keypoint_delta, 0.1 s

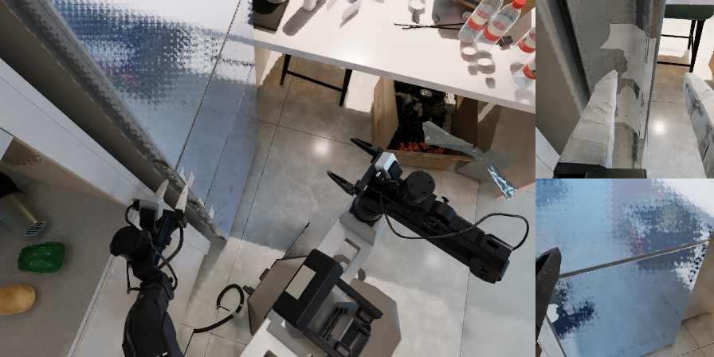R 184 794 309, -81 3 59, 59 1 81, 101. L -220 797 231, 21 21 95, 98 0 -22, 46. Camera 808, 0 95 31, 100 0 0

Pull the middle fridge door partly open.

L502500501495502501504502500
